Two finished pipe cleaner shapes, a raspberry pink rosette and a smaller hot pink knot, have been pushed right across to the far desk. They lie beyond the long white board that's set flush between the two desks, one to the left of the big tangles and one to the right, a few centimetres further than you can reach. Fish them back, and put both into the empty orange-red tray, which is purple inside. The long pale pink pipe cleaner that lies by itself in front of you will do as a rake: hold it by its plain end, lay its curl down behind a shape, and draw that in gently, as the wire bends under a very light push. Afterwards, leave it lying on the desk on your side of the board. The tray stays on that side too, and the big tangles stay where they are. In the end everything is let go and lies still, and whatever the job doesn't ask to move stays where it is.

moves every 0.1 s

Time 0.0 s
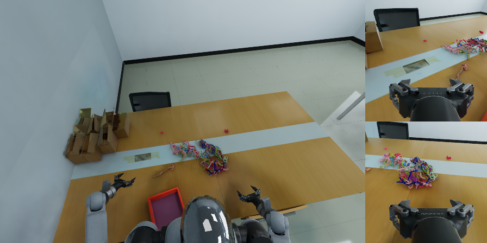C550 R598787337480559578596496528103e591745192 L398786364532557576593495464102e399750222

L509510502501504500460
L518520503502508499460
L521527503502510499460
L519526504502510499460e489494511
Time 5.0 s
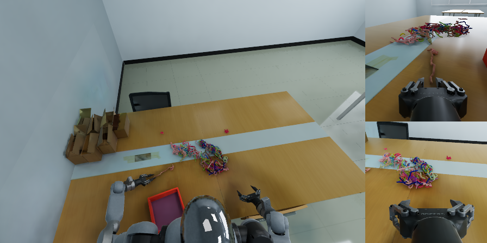C550 R598787337480559578596496528103e591745192 L436828377575545549555499416031e399761258

L502507500
L501509499
L500500500500500500500
L500500500
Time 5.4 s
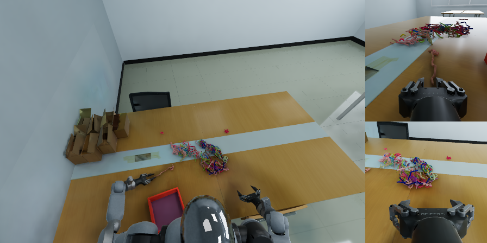C550 R598787337480559578596496528103e591745192 L436828378575544549555500416031e400762259

hold
hold
L500501499500500500469
L500501499500500500469
L500501500500500500479
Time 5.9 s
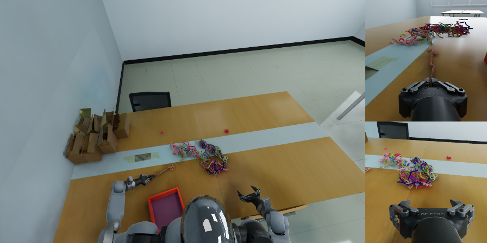C550 R598787337480559578596496528103e591745192 L436828378575544549555500416006e400762259

L500501500500500500495
L500500500500500500495
L500500500500500500495
L500493500
L500485500
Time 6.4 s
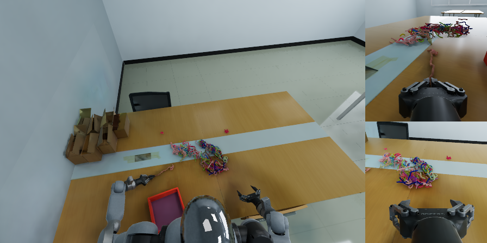C550 R598787337480559578596496528103e591745192 L436827377575545549555499416006e399761258

L499472501
L499463501
L501474501
L502490500
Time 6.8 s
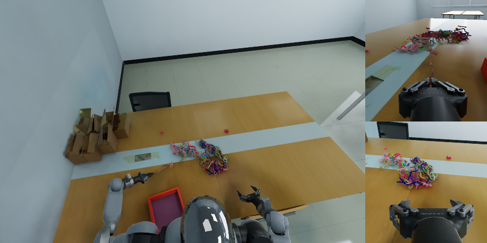C550 R598787337480559578596496528103e591745192 L436817378575544549555500416006e396759256

L501500498
hold
hold
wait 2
L502489510499496502495
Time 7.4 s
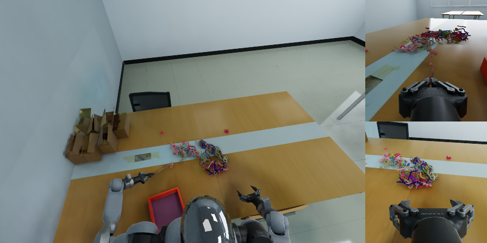C550 R598787337480559578596496528103e591745192 L436817378574545549556499417006e396759256

L503478521498492504495
L506470526499492505495
L506470526499492505495
L506472529499491506495
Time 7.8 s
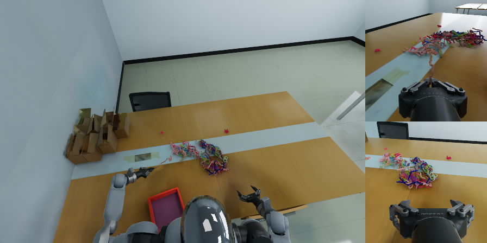C550 R598787337480559578596496528103e591745192 L437808388564552556566499425006e396758256

L506473532499490506495
L508477533499490506495
L509482534498490507495
L509485535498489507495
